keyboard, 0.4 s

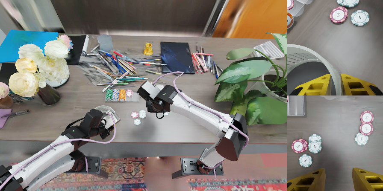R 78 704 361, 1 92 39, 100 -1 1, 30. L -145 799 301, 48 73 49, 59 14 -80, 11. Camera 869, 2 86 52, 100 -2 0

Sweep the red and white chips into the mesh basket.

R> x1 L> d1 r1 x11
